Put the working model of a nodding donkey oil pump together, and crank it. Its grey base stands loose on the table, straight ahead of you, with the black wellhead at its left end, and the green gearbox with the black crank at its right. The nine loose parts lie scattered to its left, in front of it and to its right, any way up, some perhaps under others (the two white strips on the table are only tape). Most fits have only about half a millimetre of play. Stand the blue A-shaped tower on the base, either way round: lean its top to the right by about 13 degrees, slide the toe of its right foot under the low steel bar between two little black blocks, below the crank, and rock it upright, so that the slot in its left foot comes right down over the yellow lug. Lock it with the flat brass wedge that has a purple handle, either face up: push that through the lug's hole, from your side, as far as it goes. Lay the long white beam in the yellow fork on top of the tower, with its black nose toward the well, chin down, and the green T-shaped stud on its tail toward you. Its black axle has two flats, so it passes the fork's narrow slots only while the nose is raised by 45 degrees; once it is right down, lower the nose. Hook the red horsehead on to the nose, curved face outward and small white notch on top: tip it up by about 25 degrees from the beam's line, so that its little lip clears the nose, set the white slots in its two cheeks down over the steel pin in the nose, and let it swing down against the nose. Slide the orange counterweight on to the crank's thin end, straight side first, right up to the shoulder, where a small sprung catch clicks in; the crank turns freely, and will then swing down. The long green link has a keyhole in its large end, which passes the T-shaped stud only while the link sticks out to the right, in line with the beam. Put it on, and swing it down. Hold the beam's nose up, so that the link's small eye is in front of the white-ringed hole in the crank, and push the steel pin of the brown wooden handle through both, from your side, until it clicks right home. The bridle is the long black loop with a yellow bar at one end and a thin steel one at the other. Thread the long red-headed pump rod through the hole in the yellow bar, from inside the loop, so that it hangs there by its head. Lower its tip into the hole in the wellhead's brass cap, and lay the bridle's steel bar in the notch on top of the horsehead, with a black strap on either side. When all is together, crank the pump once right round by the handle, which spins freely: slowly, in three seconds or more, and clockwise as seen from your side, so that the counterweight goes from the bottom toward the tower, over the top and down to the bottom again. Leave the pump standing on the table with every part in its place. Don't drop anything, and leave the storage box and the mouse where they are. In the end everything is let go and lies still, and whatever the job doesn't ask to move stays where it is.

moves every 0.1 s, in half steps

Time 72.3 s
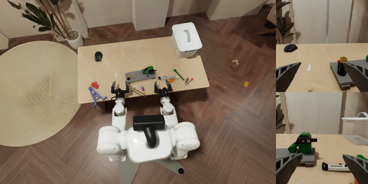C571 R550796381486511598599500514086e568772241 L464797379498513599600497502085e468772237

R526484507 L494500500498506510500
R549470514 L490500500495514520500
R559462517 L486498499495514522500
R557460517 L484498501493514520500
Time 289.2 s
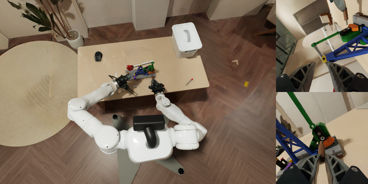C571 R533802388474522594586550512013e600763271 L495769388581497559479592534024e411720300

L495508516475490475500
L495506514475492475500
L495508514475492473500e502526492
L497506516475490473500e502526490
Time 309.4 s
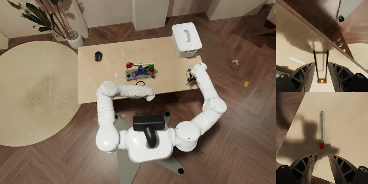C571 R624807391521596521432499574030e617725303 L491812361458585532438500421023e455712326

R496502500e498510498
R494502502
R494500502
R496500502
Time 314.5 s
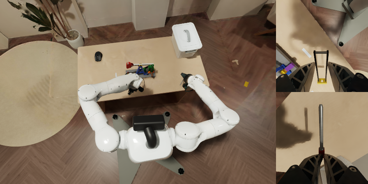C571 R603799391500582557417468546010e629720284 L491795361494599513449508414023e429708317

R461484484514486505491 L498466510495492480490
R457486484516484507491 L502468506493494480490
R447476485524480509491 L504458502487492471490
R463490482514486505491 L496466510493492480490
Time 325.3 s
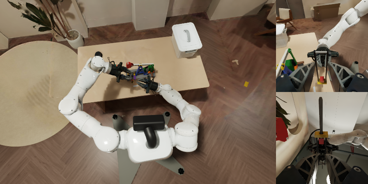C571 R499764366412454511489498401018e592756300 L491747367586550490489500401024e408707299

R514508499
R514508499
R516506499
R514506499
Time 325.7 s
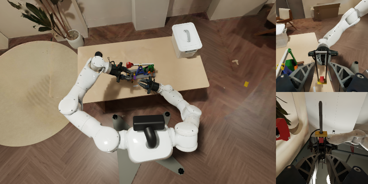C571 R502765365412454511489498401018e593756299 L491747367586550490489500401024e408707299

R508504500e496508490
Re494508492
hold
hold
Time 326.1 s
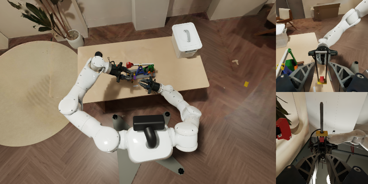C571 R503765366412454512488498401018e593757298 L491747367586550490489500401024e408707299

hold
hold
R494498506504502490517 L481510521500494496490
R491498512509504480517 L464518544500488492490
R493492512511502478510 L451526554498484490490
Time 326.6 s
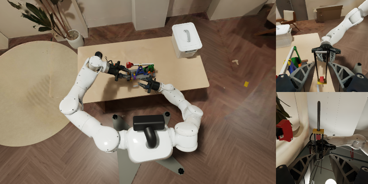C571 R502766367408462512486503401034e595755299 L486749372588547495493501400024e409709300

R492492510511502478514 L453526554498484490490
R489492512511504476513 L451526556498484490490
R489492512511504476507 L453526554499484488490
R490492510511502478511 L451526556499484488490
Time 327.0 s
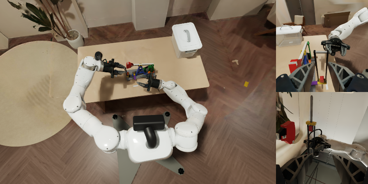C571 R500765370403477513484512402049e600750300 L477753383592539504504501400024e412713303

R492492510511502478510 L451528556498484490490
R491492512511504478506 L453526556498484490490
R489492514513504473508 L481520557498486492490
R487492515513504469508 L507516560498488494490
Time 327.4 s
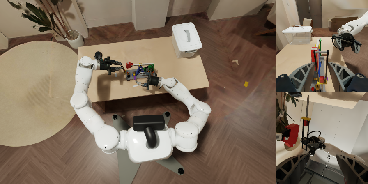C571 R498765373401492514484521404059e604745302 L471757393593534512513500401024e418717308

R487486519516506467509 L512506537
R485488517518506467506 L499504514
R485488515518504467508 L494502502
R485490515516504467506
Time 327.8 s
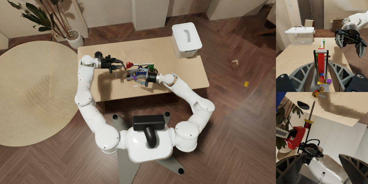C571 R495764377403515519487535407070e607739305 L472758398593533514515500401024e424718312

R487488517516506467508
R487488517516506467506
R485488517516504467509
R485488517517504469507
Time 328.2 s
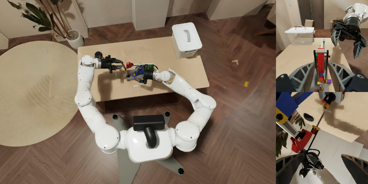C571 R493763382412539528494549413082e607732309 L472758398594533514515500401024e423718312

R486490505511502482500
R488492503509502484500
R492498510509504478500
R488490509511502480500
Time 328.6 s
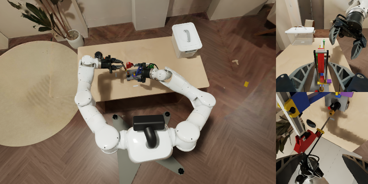C571 R492762385419548534499555417084e605729313 L472758397594532514515500401024e423718312

R488492507509500480500
R490496508509502480500
R488492509509502480500
R490496506507502484500e489466522
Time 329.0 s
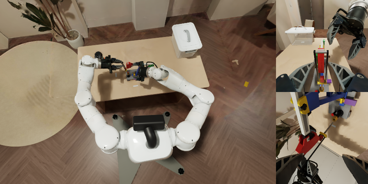C571 R490761387427557538505560420084e602726317 L472758397594532514515500401024e423718312

R494494502504500494500e497472512
hold
hold
hold
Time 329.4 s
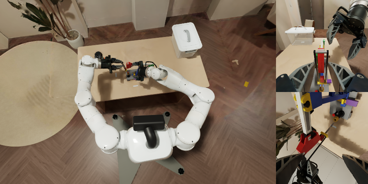C571 R490761387428558539506561421084e602723318 L472758398594532514515500401024e424718312

hold
L504504502
L510508502502502502490
L512508503
L512510503
L506508502
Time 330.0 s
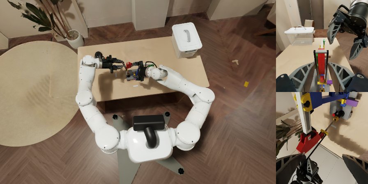C571 R490761387428558539506561421084e602722318 L474759398594533514514501401024e425719313

L504506500
L500510500
L500516500
L502514498
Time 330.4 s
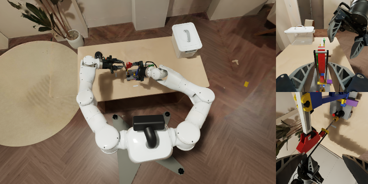C571 R490761387428558539506561421084e602722318 L474760398593533514515501401024e425719313

L506514498498500504490
L508514500
L510510500498502508490
L514508503499502512490
